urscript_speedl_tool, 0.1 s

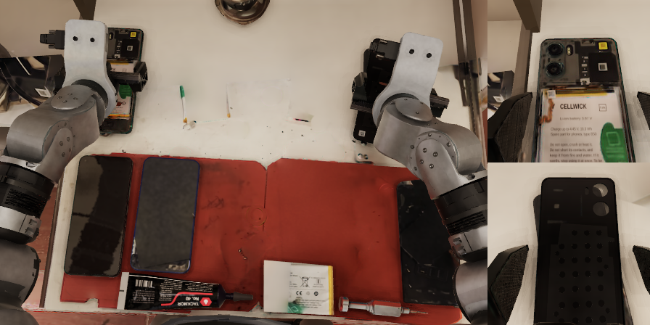R 204 646 311, 17 72 67, 97 0 -25, 81. L -185 651 350, 5 65 76, 100 0 -7, 81. Camera 676, 0 95 30, 100 0 0

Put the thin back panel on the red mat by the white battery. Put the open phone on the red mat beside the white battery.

speedl(in_tool([-0.004, -0.004, 0.014, 0.00, 0.00, 0.00]), a=5) # right
rq_move(0) # right
speedl(in_tool([-0.014, 0.004, 0.021, 0.00, 0.00, 0.00]), a=5) # left
rq_move(0) # left
